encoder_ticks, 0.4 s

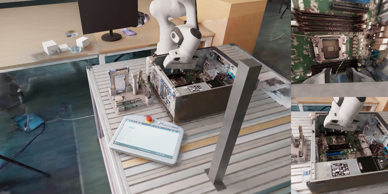R joints 23 8 5 -160 -31 151 66, 276 140 80, -9 -32 -94, 61 -76 20, 30. Camera 1487 402 812, -74 -28 -60, -36 93 0
2314,2140,2107,227,1691,3762,2801,30

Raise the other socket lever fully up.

2285,2111,2094,227,1720,3733,2716,18
